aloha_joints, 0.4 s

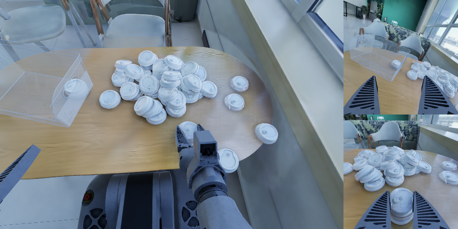R joints -104 -7 -9 -149 12 -58 -18, 462 -170 58, 83 3 -55, 4 -100 0, 61. L joints 141 -16 -8 -168 -17 32 -11, 358 250 186, 93 -2 -35, 10 -94 32, 119. Camera 254 -87 545, 48 -5 -88, -6 -100 3
[2.458, -0.287, -0.145, -2.941, -0.296, 0.555, -0.191, 0.99, -1.811, -0.126, -0.156, -2.608, 0.204, -1.012, -0.309, 0.51]

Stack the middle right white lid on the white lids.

[2.458, -0.287, -0.145, -2.941, -0.296, 0.555, -0.191, 0.99, -1.830, -0.138, -0.165, -2.564, 0.193, -0.946, -0.305, 0.46]
